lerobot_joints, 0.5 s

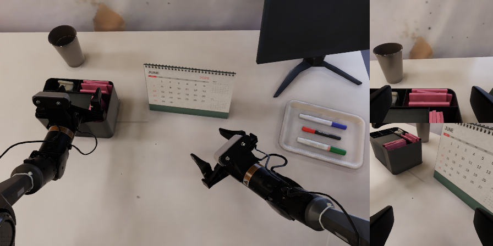R joints 40 84 -26 -12 -30 9, 287 -48 155, 67 63 -40, 69 -72 0, 90. L joints 1 91 -32 10 -41 -8, 423 280 185, 97 -8 -24, -9 -100 -1, 89. Camera 4 -4 849, 44 2 -90, 0 -100 -2
{"right_j1.pos": 40.4, "right_j2.pos": 84.0, "right_j3.pos": -26.0, "right_j4.pos": -12.5, "right_j5.pos": -30.4, "right_j6.pos": 9.2, "right_grip.pos": 90, "left_j1.pos": 1.2, "left_j2.pos": 90.8, "left_j3.pos": -31.8, "left_j4.pos": 10.0, "left_j5.pos": -41.3, "left_j6.pos": -7.6, "left_grip.pos": 90}

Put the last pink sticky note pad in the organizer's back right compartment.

{"right_j1.pos": 40.4, "right_j2.pos": 84.0, "right_j3.pos": -26.0, "right_j4.pos": -12.5, "right_j5.pos": -30.4, "right_j6.pos": 9.2, "right_grip.pos": 90, "left_j1.pos": 4.1, "left_j2.pos": 68.2, "left_j3.pos": -17.5, "left_j4.pos": 17.2, "left_j5.pos": -33.4, "left_j6.pos": -14.0, "left_grip.pos": 90}
